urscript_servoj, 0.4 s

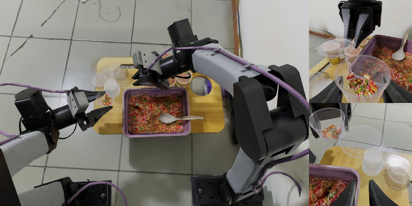R joints 19 112 70 -30 -60 -68, 325 33 121, -12 87 -47, 99 13 -2, 15. L joints 14 85 17 25 77 42, 260 127 127, 40 -90 -15, -91 -41 1, 44. Camera 60 1 727, 30 -3 -95, -4 -100 2
servoj([0.3247, 1.9563, 1.2261, -0.5201, -1.0443, -1.1803]) # right
rq_move(212) # right
servoj([0.2450, 1.4820, 0.2980, 0.4339, 1.3385, 0.7293]) # left
rq_move(129) # left

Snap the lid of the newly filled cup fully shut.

servoj([0.3972, 1.9629, 1.2427, -0.4128, -1.0147, -1.0525]) # right
rq_move(255) # right
servoj([0.2450, 1.4820, 0.2980, 0.4329, 1.3385, 0.7293]) # left
rq_move(133) # left
